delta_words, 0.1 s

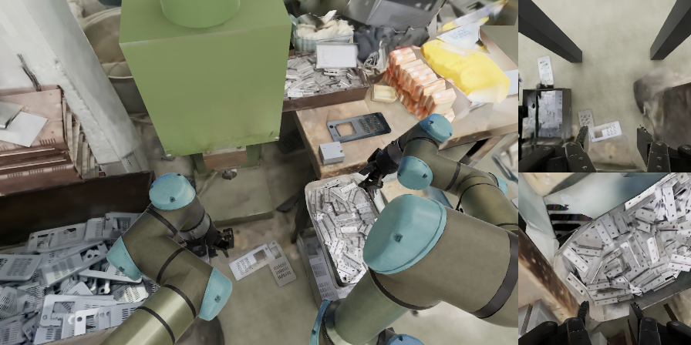R 337 907 537, -32 94 8, -26 0 -97, 46. L -115 833 263, 16 98 -8, -96 14 -24, 55. Camera 1358, 0 85 53, 100 0 0

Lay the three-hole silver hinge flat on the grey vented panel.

R left 8 down 12 near 77 cw 6 tipright 1 close 1 L right 0 tipaway 0
